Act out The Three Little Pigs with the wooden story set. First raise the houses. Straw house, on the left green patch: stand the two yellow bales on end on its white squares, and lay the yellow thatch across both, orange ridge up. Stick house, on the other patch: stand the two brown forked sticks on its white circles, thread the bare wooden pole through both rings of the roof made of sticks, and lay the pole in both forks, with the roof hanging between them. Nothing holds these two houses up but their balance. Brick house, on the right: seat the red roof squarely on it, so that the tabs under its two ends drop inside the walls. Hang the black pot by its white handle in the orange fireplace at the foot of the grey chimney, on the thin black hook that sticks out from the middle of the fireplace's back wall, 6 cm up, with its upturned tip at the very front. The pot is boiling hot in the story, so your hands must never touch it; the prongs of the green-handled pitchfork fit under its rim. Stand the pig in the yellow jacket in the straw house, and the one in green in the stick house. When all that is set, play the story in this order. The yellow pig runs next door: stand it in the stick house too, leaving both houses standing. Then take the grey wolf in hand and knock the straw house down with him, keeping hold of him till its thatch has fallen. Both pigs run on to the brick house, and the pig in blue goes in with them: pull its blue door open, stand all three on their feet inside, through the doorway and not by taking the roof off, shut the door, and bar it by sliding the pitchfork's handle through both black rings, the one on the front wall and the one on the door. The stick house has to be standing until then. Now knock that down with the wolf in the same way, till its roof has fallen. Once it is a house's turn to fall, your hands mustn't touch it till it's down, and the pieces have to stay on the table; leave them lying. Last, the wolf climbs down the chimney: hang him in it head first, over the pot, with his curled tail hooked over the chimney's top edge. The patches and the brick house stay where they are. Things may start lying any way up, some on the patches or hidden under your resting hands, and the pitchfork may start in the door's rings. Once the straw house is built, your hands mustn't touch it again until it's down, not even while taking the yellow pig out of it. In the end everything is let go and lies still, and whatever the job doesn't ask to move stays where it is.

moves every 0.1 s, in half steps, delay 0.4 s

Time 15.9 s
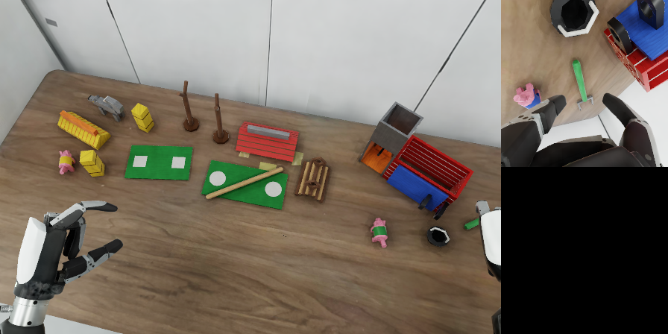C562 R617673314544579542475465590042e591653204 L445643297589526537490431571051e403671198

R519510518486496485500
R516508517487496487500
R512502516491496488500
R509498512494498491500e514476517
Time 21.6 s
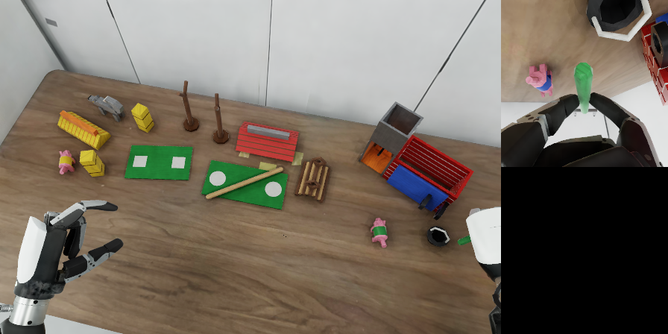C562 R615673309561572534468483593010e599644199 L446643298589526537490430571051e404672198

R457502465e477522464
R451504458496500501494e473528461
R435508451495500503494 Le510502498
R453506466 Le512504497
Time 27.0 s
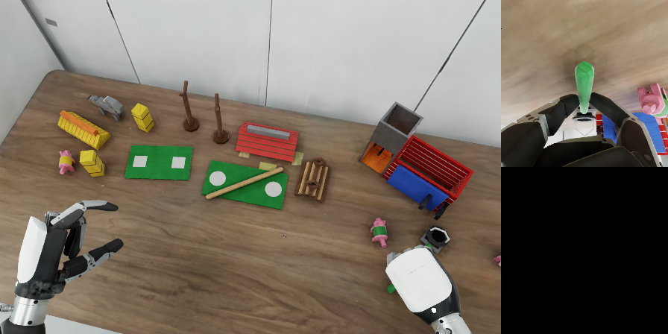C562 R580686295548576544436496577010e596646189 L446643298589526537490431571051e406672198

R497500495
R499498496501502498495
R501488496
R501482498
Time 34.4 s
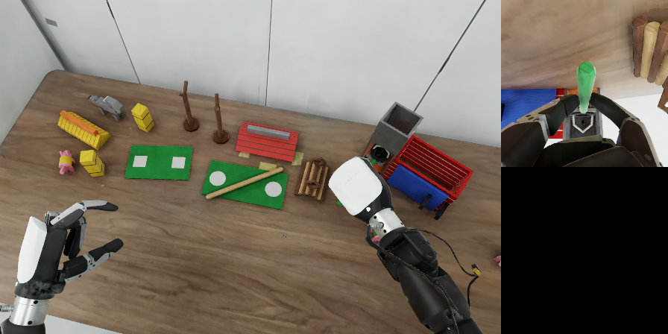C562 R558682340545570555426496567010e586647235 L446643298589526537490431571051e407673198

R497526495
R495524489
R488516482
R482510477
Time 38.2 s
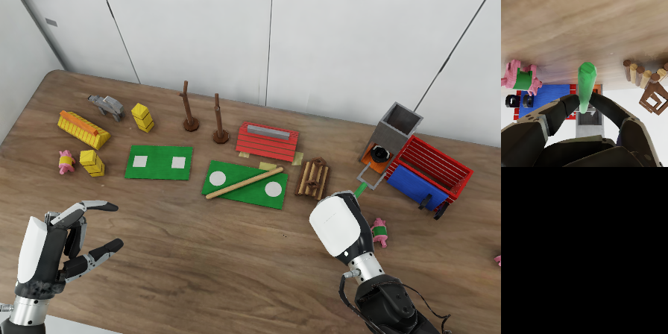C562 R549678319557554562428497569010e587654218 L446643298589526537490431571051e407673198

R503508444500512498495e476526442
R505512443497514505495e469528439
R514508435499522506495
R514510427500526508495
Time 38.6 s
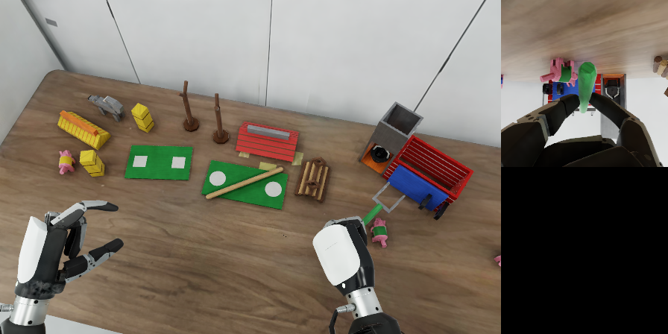C562 R553676306568546557437498577010e586657207 L446643298589526537490431571051e407673198

R512520427495526515495
R511524434493526522495
R508518453496520517495e457520448 Le510502500
R504516462496516517495e457518455 Le510504500
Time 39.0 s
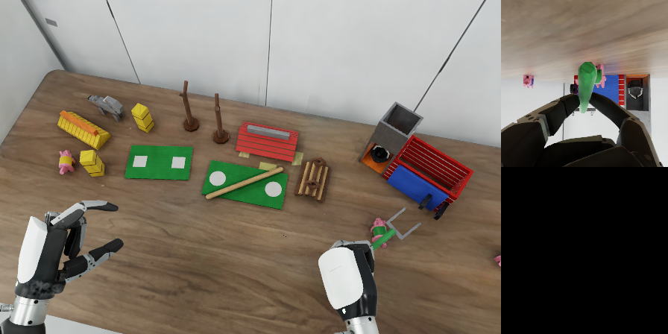C562 R556678295574547548447497585010e582661196 L446643298589526537490431571051e407673198

R504518466494514518495
R503518469493512516495
R504516474495510513495
R501510485498506511495e470510478
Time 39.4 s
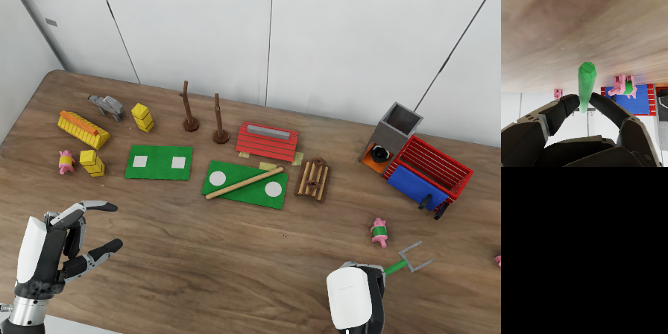C562 R558681286575556535460495592010e576664187 L445643298589526537490431571051e408673198

R500508490498506509495e471510480
R498510490498504509495
R495512489496504511495
R497512488496504511495
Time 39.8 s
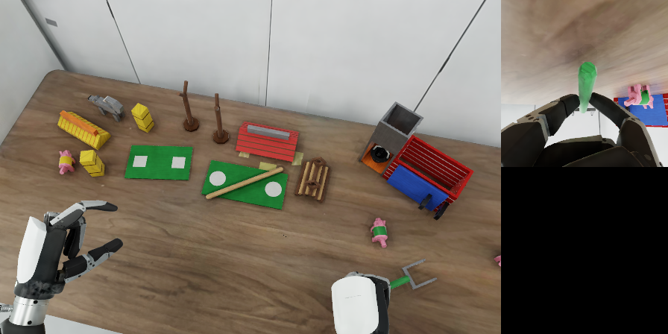C562 R560683281572564528468495594010e572666181 L445643298589526537490431571051e408673198

R498510490498504511495
R501506494497504507495e478506487
R499504496e479508488
R496502499
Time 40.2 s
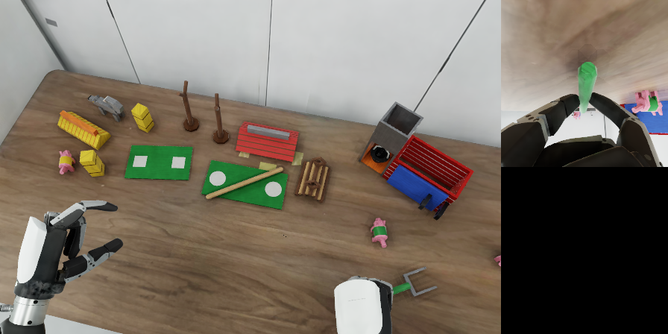C562 R559685280569568525470495595010e569666179 L445643298589526537490431571051e408673198

R494500501
R495500503
R495500503
R496500501
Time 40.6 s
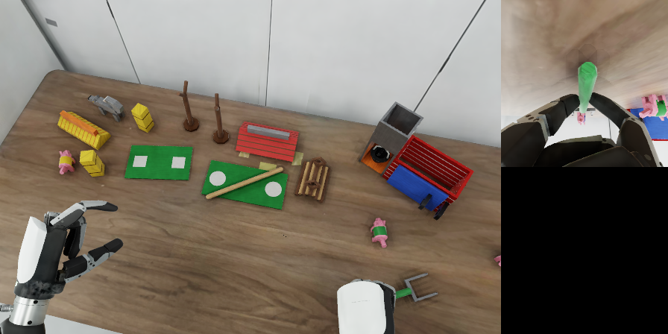C562 R560686278568570522473496596010e567667178 L445643298589526537490431571051e408673198

hold
hold
hold
R500506500502498501495
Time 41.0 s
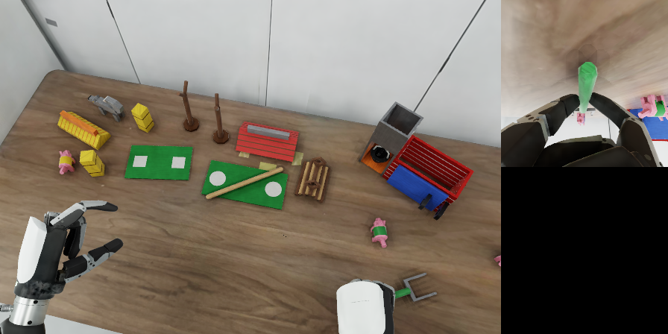C562 R560686279567570523472495596010e566667177 L445643298589526537490431571051e408673198

R500512500
R501512498
R501512496e483504488
R501508498502500501495e478504487
R501510498
R505512497
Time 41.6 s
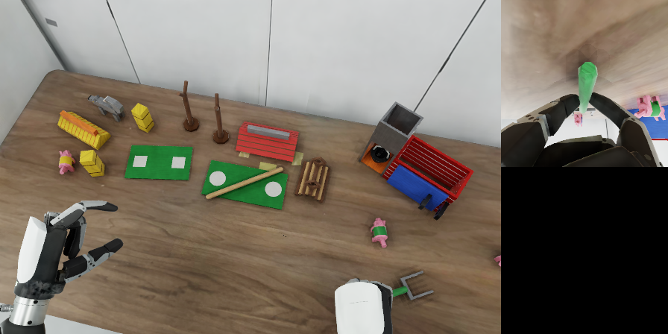C562 R559687279566571525471494595010e565667176 L445643298589526537490431571051e408673198

R503506497502502500514
R502502500502502500512
R502500500500502498508
hold
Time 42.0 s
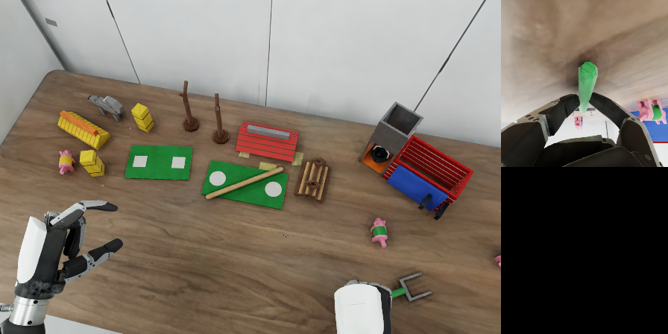C562 R559689279565571526470493595010e563668175 L445643298589526537490431571051e408673198

hold
hold
R497500497500500500524
R493498496500500500524
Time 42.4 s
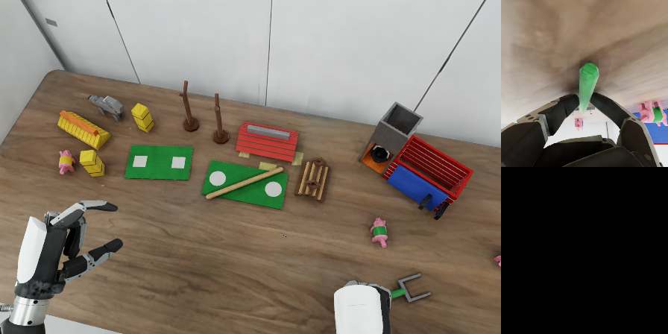C562 R559689278565571526471492595012e563668175 L445643298589526537490431571050e408673198

R493498497500500500514
R495500497500500500505e484504493
Re487504495
hold
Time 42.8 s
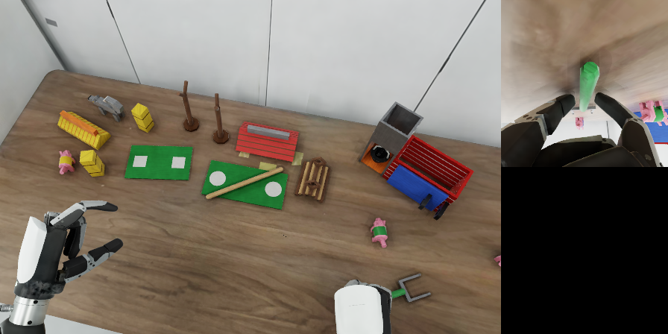C562 R559689278566570526471492595030e562668174 L445643298589526537490431571050e408673198

hold
hold
hold
hold
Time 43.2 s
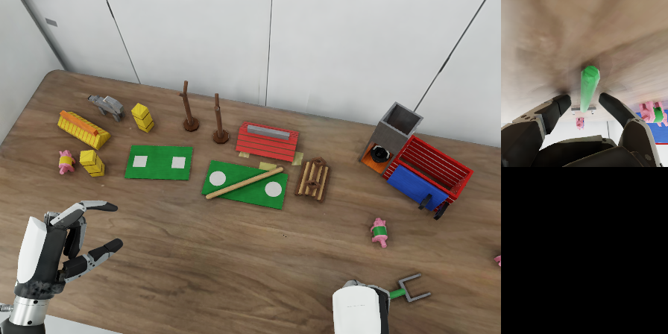C562 R558689278566571525471493596031e561668174 L445643298589526537490431571050e408673198

hold
R485484495 L502500500
R469468489
R460460489501502506500
R457464492502502508500
R461466511506504517500
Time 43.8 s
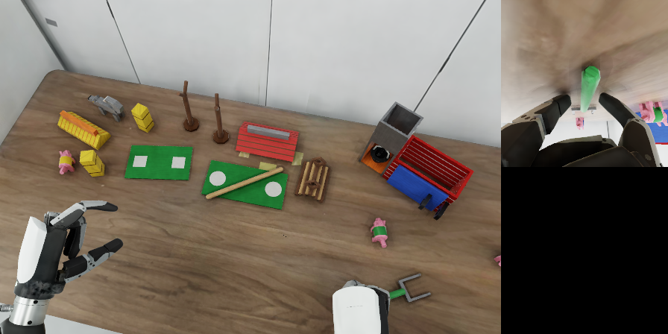C562 R558688278567570526471493595031e560669174 L445643298589526537490431571050e409673198

R460470532510506526500
R463470552511504530500
R466470565511500528500
R473468568512500524500
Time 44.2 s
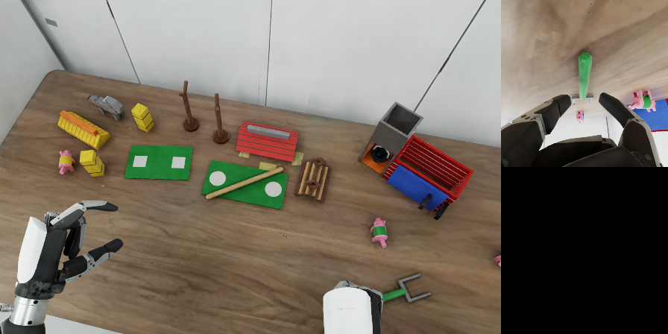C562 R549681277562574526473489596031e555671177 L445643298589526537490431571050e409673198

R476470571511498520500
R474476576509494521500
R475476578508494519500
R487480552507498511500
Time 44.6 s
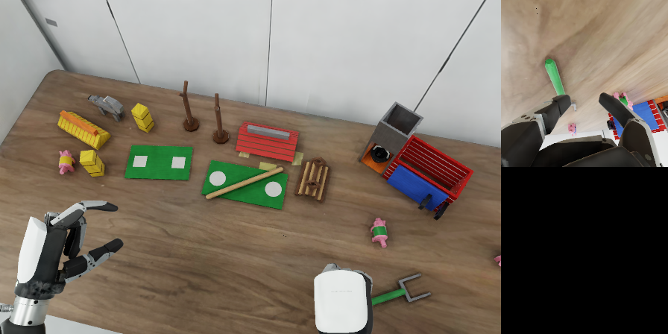C562 R543676286549582530476480595031e551674185 L445643298589526537490431571050e409673198

R486482553507496511500
R480484562506492515500
R477480577506490517500
R486480555504494509500
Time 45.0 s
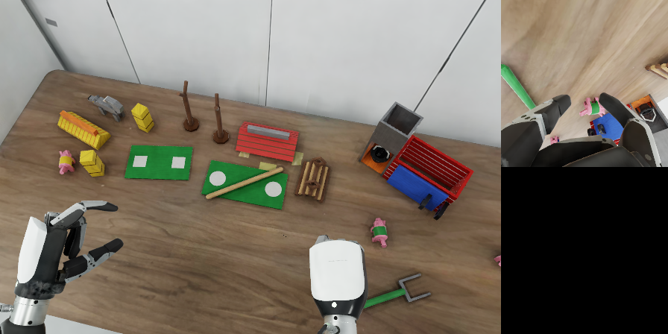C562 R539673298539585535475473593031e550676197 L445643298589526537490431571050e409673198

R488480554504496509500
R480482564504494516500
R475482578504492518500
R486482553504496509500
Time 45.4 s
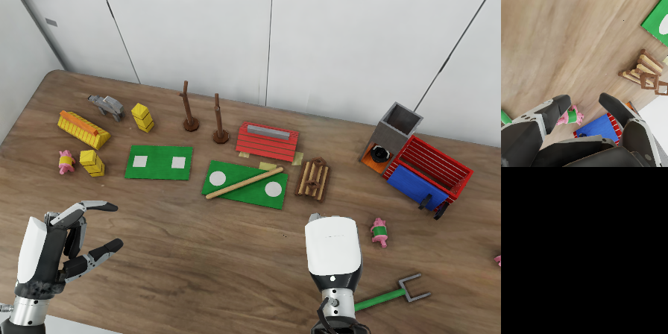C562 R535671308529587539473469591031e550675207 L445643298589526537490431571050e409673198

R488484554502496510500
R480484564502494516500
R479482579500492518500
R486482555502496510500
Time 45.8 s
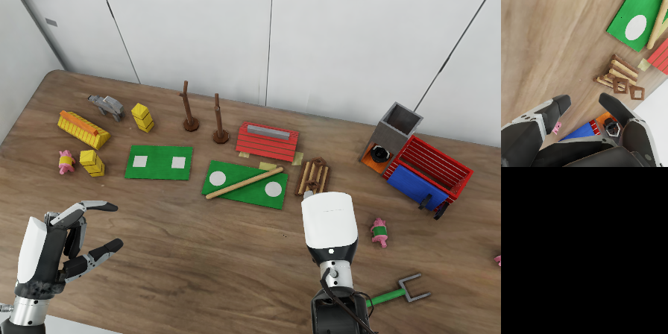C562 R532669319520589541472465589031e550674217 L445643298589526537490431571050e409673198

R490484556500498510500
R480488564498496517500
R477488579497496521500
R486484555501498512500
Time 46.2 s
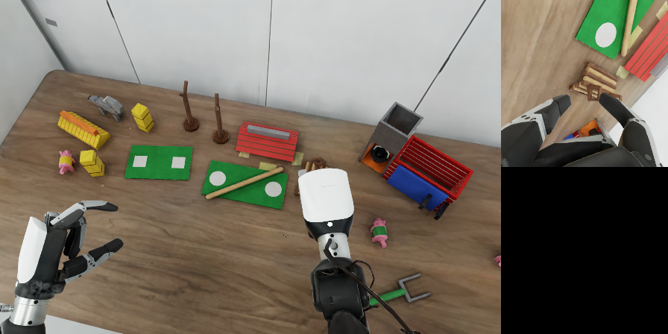C562 R529667329510591541472463588031e549671226 L445643298589526537490431571050e409673198

R486488555497500515500
R482492564495500522500
R480494574491500525500
R479492579490502527500
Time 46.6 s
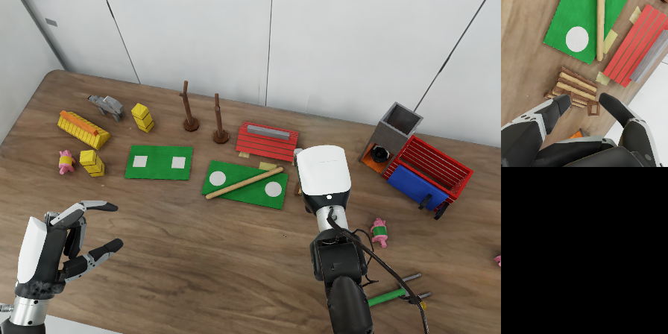C562 R525666340500592540474462588031e547668236 L445643298589526537490431571050e409673198

R477494579486504530500
R484492557490504521500
R485492551488506521500
R483498549485506526500
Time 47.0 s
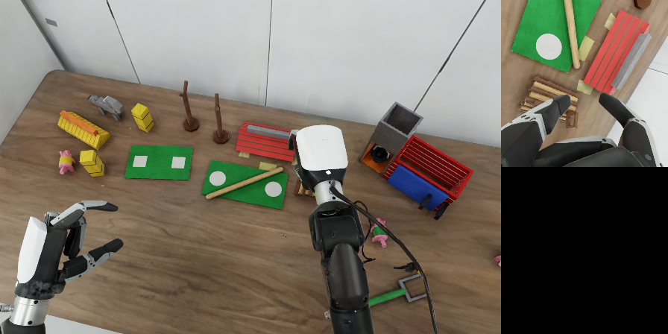C562 R522667351485593535480463591031e543663245 L445643298589526537490431571050e409673198

R486498538488504519500
R487496534488506517500
R487498532484508520500
R488500527484508520500
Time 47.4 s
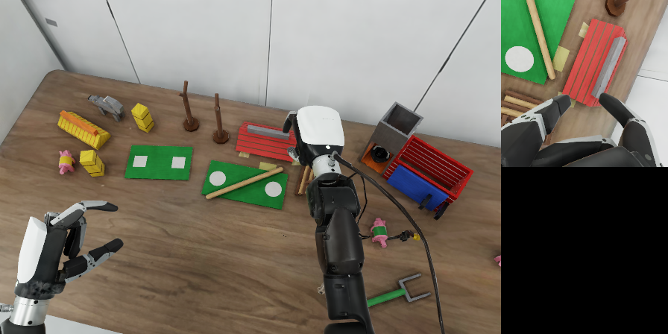C562 R520668361471592527489469594032e540656255 L445643298589526537490431571050e409673198

R487498522486506518500
R488500517487506515500
R489502515487506513500
R491502512487504513500
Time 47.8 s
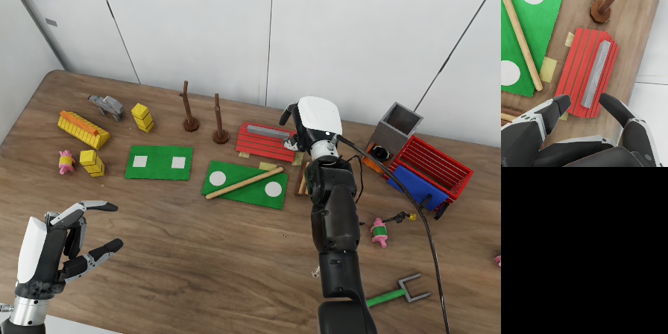C562 R518669367461590520496477597032e537650261 L445643298589526537490431571050e409673198

R488502511485506514500
R488502511483506516500
R488500509489504513500
R493496506495502505500
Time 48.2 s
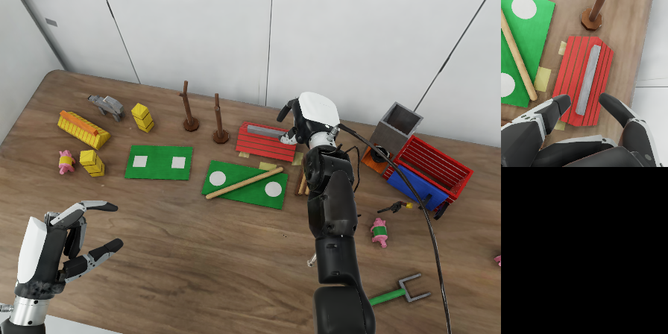C562 R517670370454587515502484599032e535645266 L445643298589526537490431571050e409673198

R497494503
R498496500
hold
hold
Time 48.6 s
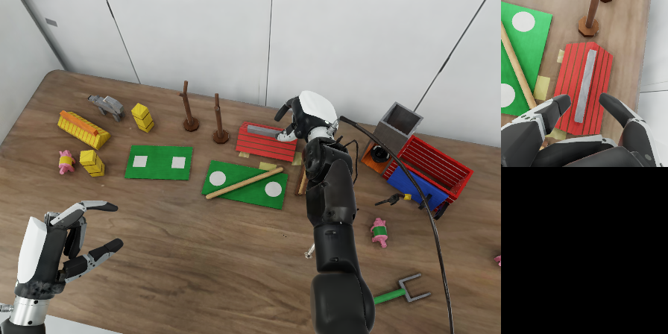C562 R516672371448585510506492600032e534641268 L445643298589526537490431571050e409673198

hold
hold
hold
hold
hold
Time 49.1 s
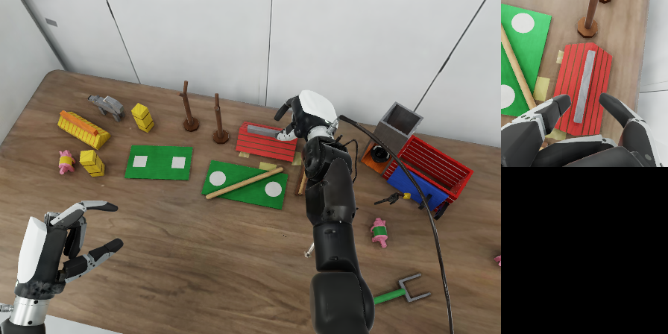C562 R516671371448585510506492599032e534640269 L445643298589526537490431571050e409673198

R490514502
R482524502
R482524502
R482520502
R486516503
R488514503
R488512501
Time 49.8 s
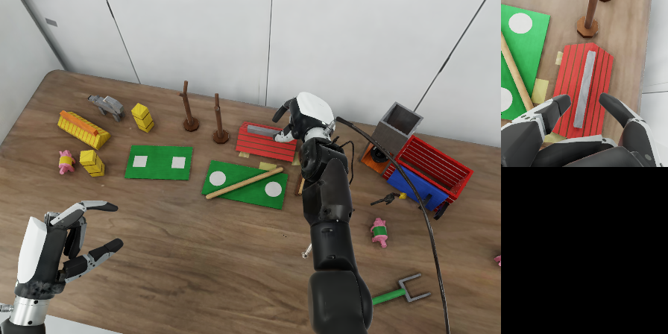C562 R514675371448585509506493600032e533640269 L445643298589526537490431571050e409673198

R488510503
R492506502
R497504503500500502479
R501506504500500500479
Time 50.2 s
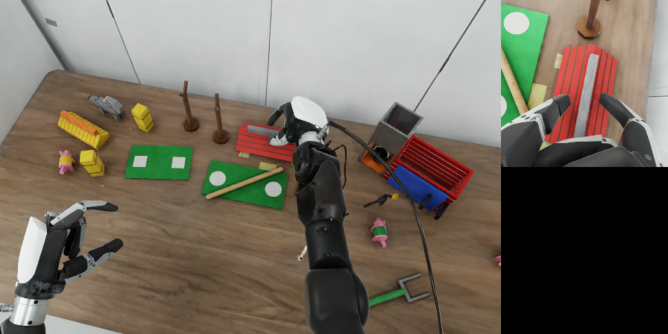C562 R512678371448585509506493600032e531639270 L445643298589526537490431571050e409673198

R501504504502500500490
hold
R500500502502500500486
R502502501502500500486
